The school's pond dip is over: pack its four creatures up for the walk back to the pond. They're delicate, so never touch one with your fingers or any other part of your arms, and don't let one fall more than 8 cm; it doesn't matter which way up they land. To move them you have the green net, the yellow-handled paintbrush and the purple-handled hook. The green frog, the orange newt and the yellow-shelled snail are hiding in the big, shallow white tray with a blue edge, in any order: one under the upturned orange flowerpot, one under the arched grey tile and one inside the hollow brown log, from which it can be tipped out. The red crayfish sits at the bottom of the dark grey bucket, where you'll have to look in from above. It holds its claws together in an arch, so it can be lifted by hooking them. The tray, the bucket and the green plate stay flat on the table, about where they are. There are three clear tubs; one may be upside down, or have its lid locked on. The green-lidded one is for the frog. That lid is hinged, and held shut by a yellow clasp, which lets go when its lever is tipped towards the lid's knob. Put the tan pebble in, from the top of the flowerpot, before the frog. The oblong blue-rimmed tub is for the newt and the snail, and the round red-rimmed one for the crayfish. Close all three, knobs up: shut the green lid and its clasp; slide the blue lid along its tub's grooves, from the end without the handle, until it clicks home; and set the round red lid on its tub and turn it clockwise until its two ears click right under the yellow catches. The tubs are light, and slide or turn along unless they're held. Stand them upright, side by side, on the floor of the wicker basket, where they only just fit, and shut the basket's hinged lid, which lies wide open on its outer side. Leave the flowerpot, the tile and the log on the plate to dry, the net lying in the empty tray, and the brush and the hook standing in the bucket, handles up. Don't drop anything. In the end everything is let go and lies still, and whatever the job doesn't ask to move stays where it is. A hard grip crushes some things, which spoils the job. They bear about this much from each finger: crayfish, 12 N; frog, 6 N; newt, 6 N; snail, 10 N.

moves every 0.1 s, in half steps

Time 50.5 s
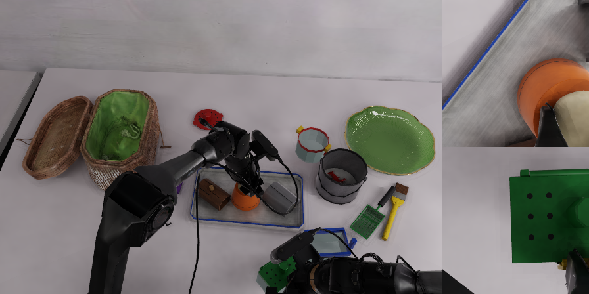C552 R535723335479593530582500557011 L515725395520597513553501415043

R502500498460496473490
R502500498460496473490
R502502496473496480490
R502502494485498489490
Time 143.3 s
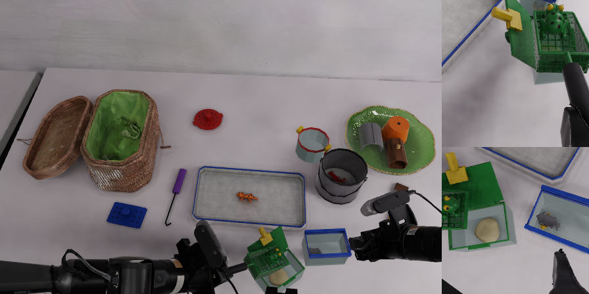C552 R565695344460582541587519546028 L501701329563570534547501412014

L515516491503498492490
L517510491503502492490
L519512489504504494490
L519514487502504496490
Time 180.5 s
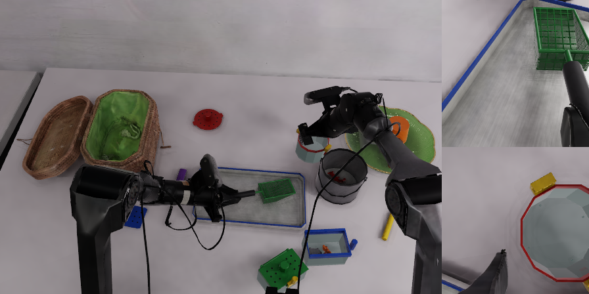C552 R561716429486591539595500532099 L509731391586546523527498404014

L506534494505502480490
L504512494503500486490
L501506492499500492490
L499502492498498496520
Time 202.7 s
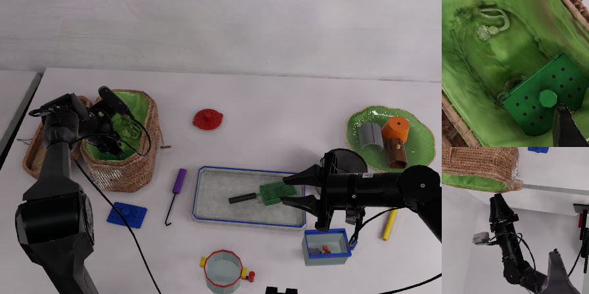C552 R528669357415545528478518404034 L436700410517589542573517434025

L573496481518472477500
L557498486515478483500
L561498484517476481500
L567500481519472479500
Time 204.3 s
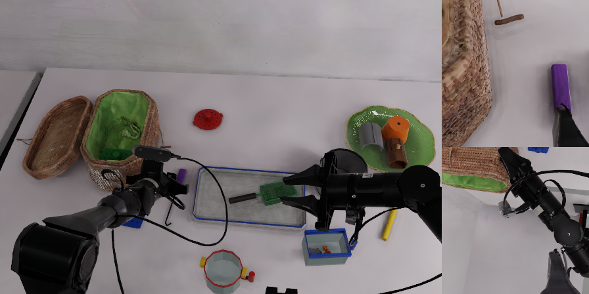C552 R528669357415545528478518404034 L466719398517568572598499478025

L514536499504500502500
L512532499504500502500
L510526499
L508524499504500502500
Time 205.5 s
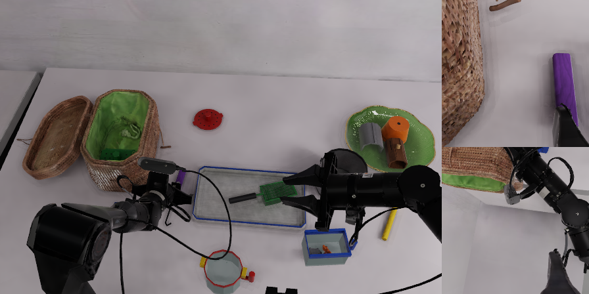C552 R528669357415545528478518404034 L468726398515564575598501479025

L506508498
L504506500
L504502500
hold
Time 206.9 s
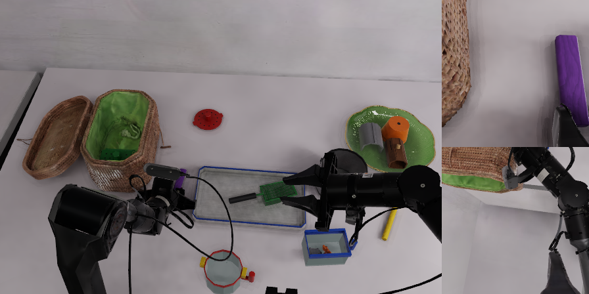C552 R528669357415545528478518404034 L470736400516566574598501478025

L504508522
L504506522
L502504522
L501500520
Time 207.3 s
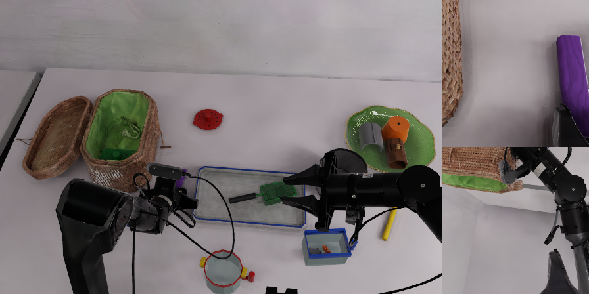C552 R528669357415545528478518404034 L471738402516565574597501478025

L501500518
L499498516
L499496514
L497494512
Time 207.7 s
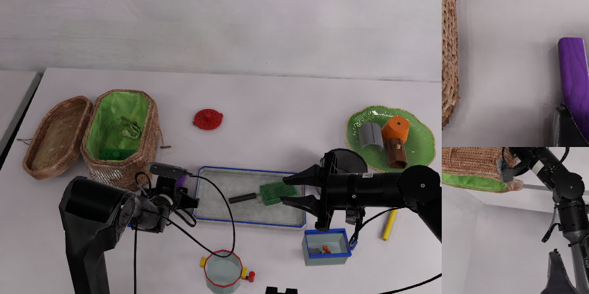C552 R528669357415545528478518404034 L471739403517565574597501477025

L497494510
L497494510
L497494510
L499494508
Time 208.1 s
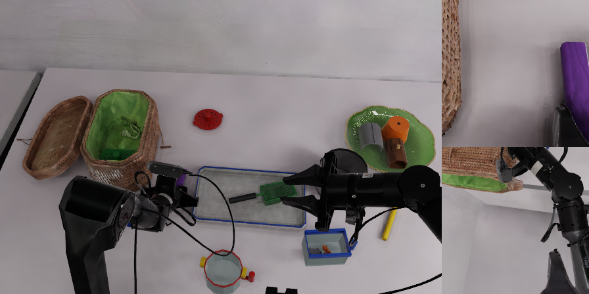C552 R528669357415545528478518404034 L471738404516565574597501478025

L498496504
L500498502500500500476
L500500500500500500476
L500500500500500500484
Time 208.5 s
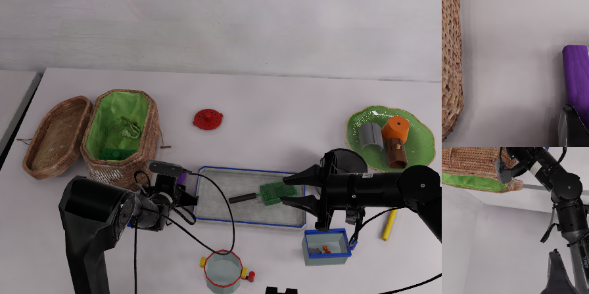C552 R528669357415545528478518404034 L471738404516565575598501478017

L500500500500500500484
L500500500500500500484
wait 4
L502468498500502502490
L504436496
L513420485513510509490
L518422475521516517490
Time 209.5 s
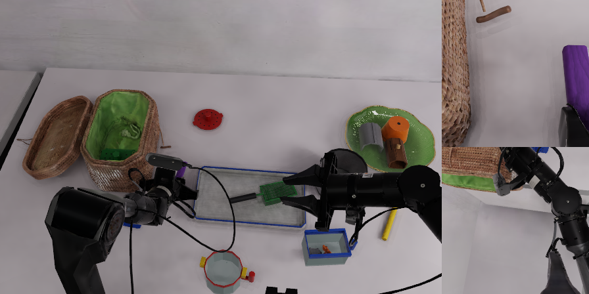C552 R528669357415545528478518404034 L472728404517562577597504476017

L526440464528522522490
L525452460530526526490
L525456460534526526490
L527456462534526526490
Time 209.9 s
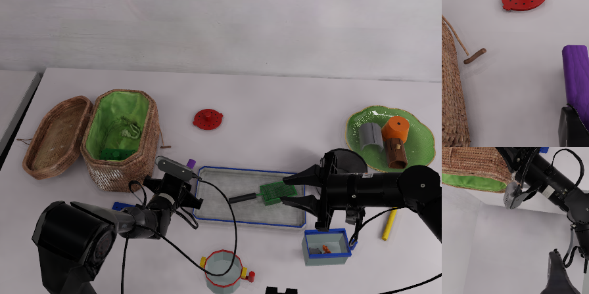C552 R528669357415545528478518404034 L476721398521551583591522464017

L527454462536524526490
L527454462536524526490
L525454462536524526490
L525454462536526526490
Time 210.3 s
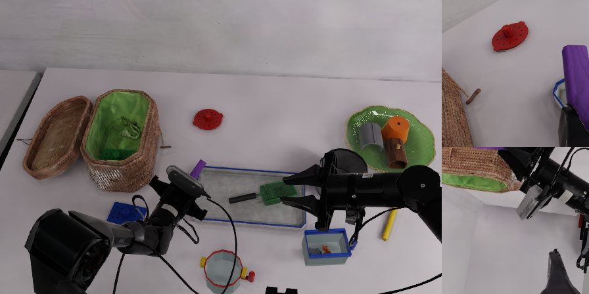C552 R528669357415545528478518404034 L481714393528538588580541457017

L525454462536526526490
L527454462536526526490
L529454460536526528490
L531454460536528528490
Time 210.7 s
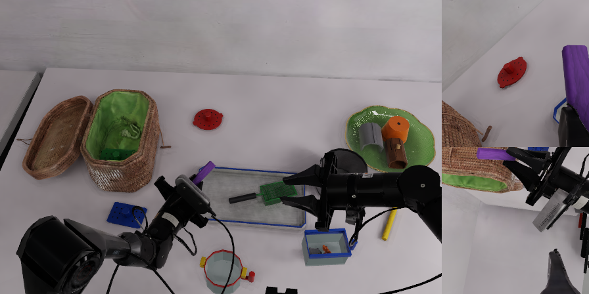C552 R528669357415545528478518404034 L485707388536525590567560457017

L529454460536528528490
L529456458536528526490
L531456458536528526490
L531456458536526526490
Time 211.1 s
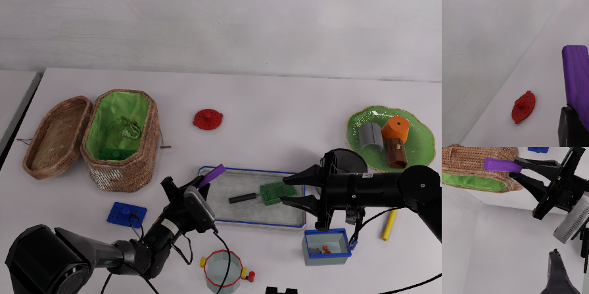C552 R528669357415545528478518404034 L490700382547514587551576461017

L531456458536526526490
L531456458536526528490
L529458458534528528490
L529460458534528528490
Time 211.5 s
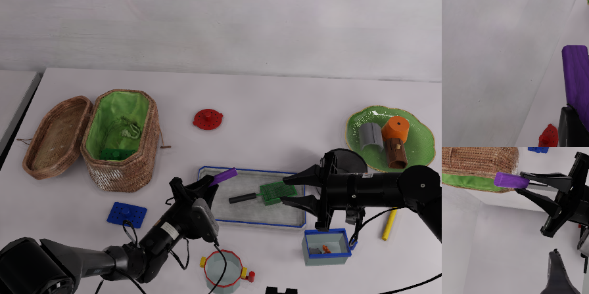C552 R528669357415545528478518404034 L495692376558503581535589471017

L529466458532528528490
L527468460532526530490
L527466460534524528490
L527462462534524528490
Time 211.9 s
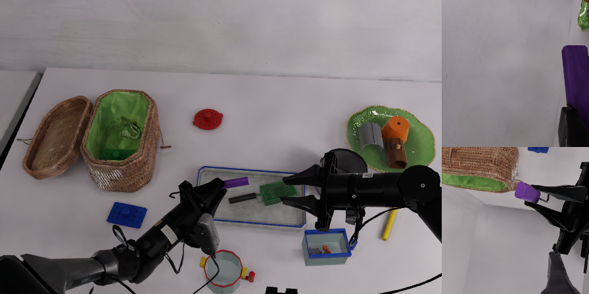C552 R528669357415545528478518404034 L500686370570499571517597484017

L530458464536524528490
L528458464536526528490
L529460462534526528490
L527460462534526528490
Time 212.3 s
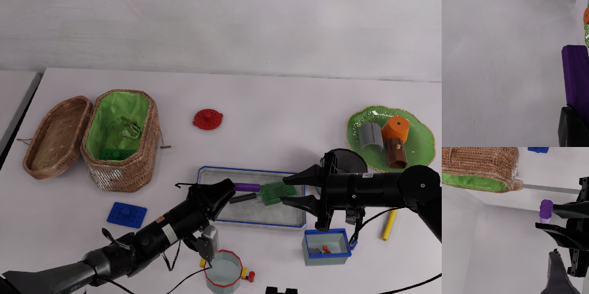C552 R528669357415545528478518404034 L505679364581496559502600503017

L528460464532524526490
L528462464532524526490
L516476477521516519490
L507488487511506509490
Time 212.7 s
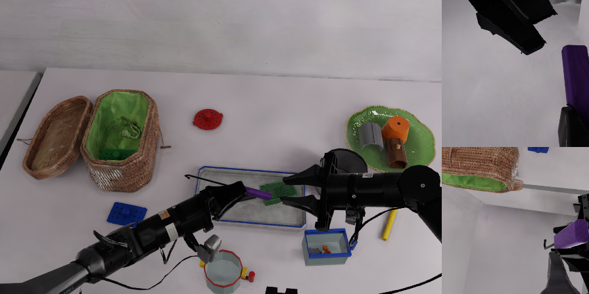C552 R528669357415545528478518404034 L509673359588498548492598520017

hold
L496498502
L496498502
L498498502
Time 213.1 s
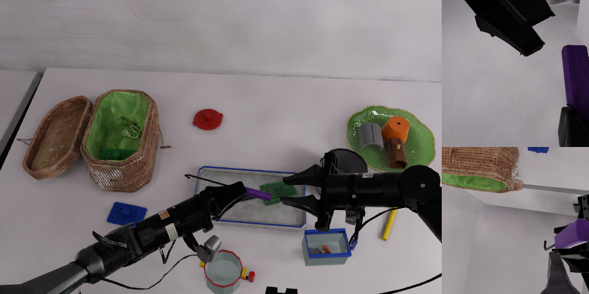C552 R528669357415545528478518404034 L509673359588498548491597521017

hold
hold
hold
hold
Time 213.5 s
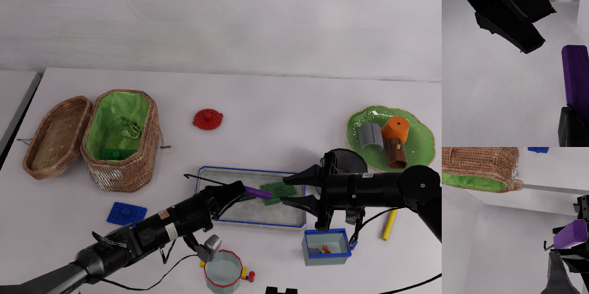C552 R528669357415545528478518404034 L509673359587498549491597520017

hold
R480510501
R464518502
R456522505
R466522508500504500500
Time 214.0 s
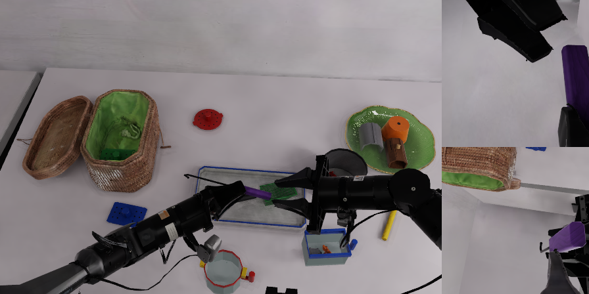C552 R524670356415545528479520404034 L509673359587498549491597520017

R471522512
R475520512
R475518512
R477518512
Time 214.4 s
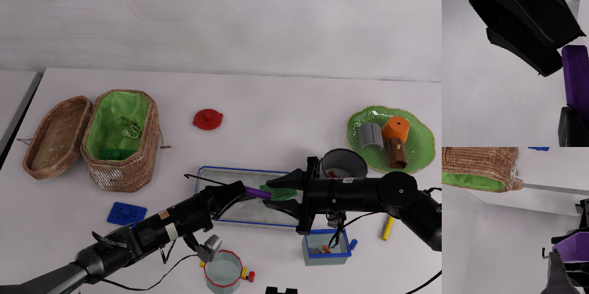C552 R520672357415544529478520405034 L509673359587498549491597520017

R479518509
R479516509
R483514509
R485514509
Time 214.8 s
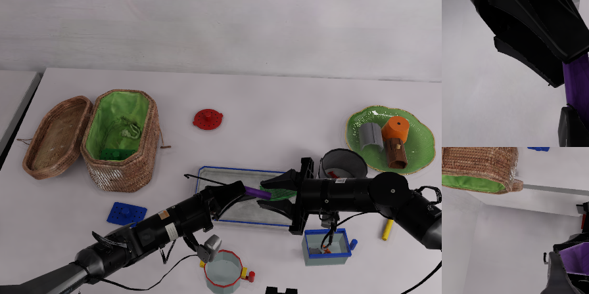C552 R518674358415545529477519404034 L509673359587498549491597520017

R487512509
R488510507
R492508505
R494506504500500500482
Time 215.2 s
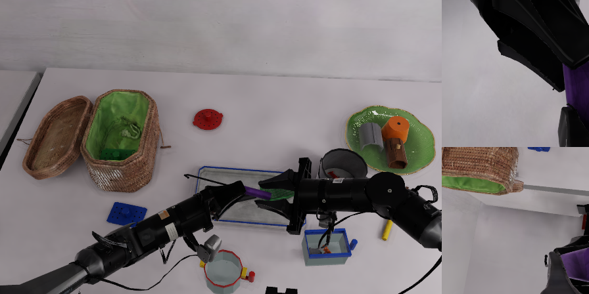C552 R517674358415545529477518404030 L509673359587498549491597520017

R494506504500500500482
R494508504500500500491
R494508502
R496506502
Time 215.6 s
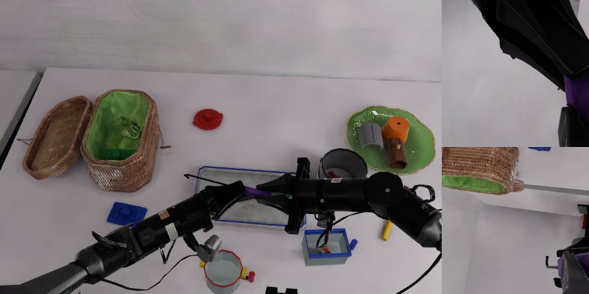C552 R516675359415544529477518405017 L509673359587498549491597520017

hold
R500502500500500500483
R500500500500500500483
R500500498500498500490
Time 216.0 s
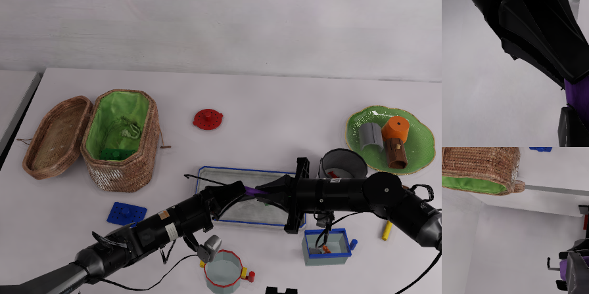C552 R516675359415544530476519405010 L509673359587498549490597520018

R500500498500498500490
R500500498500498500490
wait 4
L500500500500500500516
L500500500500502500516
L473494488500500498514
L446488474
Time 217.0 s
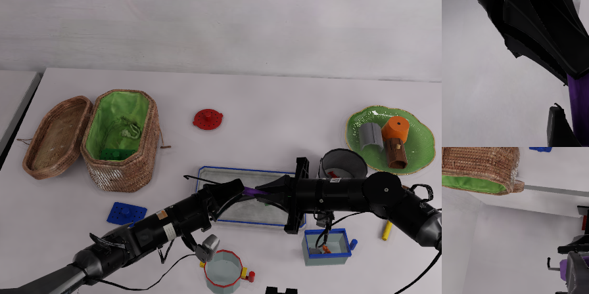C552 R516675359415544529477520405010 L506672359587497549491597521033

L442488468
R510498505508500495490 L463470481498500494500
R521500513517498489490 L484446497497498486500
R529500518525494484490 L493426511497494482500
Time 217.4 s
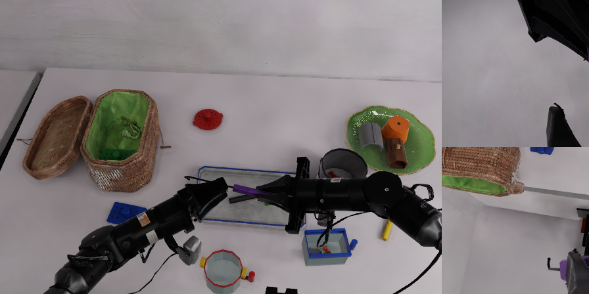C552 R517676360416546530479523405010 L500665357586493550496598520033

R533496520531492482490 L494414522499490480500
R533492520533492484490 L492414527497488480500
R531488520533492484490 L492416529495490480500
R533486520535492482490 L493422539491488479500
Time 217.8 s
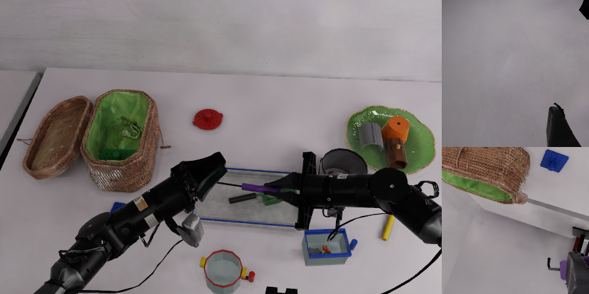C552 R522677363419549532486538408010 L499651360582484554506598520033

R533484520535492482490 L493426549488486477500
R533484518535492482490 L492436553486486477500
R535486520535490480490 L491450567480484477500
R538486521537490477490 L491460577476484476500
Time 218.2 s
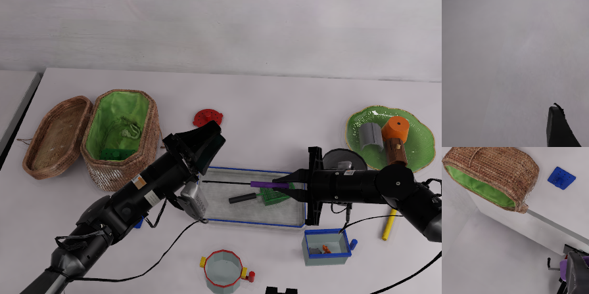C552 R526677366422552536495552415010 L498638368575476561518597516033

R533486518533492480490 L493474567479486479500
R535486518533490480490 L491482573477486480500
R538486521535490478490 L490490581475484480500
R531484518531492480490 L491494569479486483500
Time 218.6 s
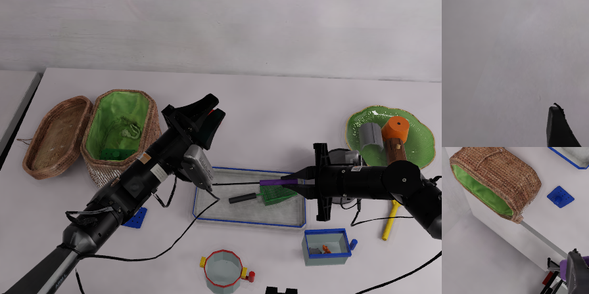C552 R531677368426555538507563423010 L497635380567476570529595505033

R533484520531490478490 L489498573475486484500
R538486521532488474490 L488502581473484482500
R533486518529490478490 L489504569477488486500
R535488520528490476490 L487508575475486484500
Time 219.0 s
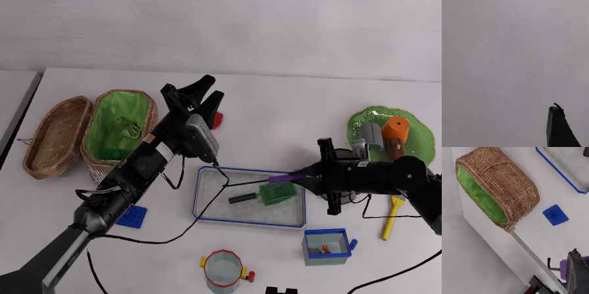C552 R535676371429558541519572433010 L496634390560478577538592496033

R538490523530488474490 L486508583473486480500
R533490520527490478490 L489508569477488484500
R536492522526488474490 L487508573475488482500
R538494523528488472490 L486506581471486482500
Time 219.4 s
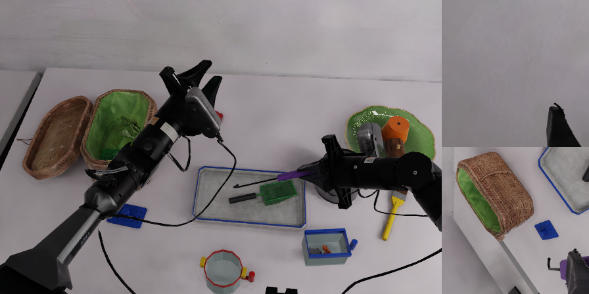C552 R539675374433560544532577444010 L495634401553483583548587487033

R532494522524490474490 L489506569475488484500
R534496524524488472490 L487508573475488484500
R538496527524488470490 L485510579473486480500
R534496524520490475490 L487508567477488484500
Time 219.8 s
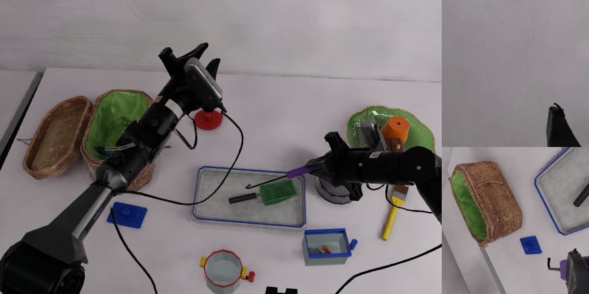C552 R544675376438563547546577456010 L493634413546489588558579480033

R536496524522488472490 L487510571475488484500
R540498525524486470490 L487508579471488482500
R536496522520488475490 L488508565477490484500
R536496524520486473490 L487512569473488484500
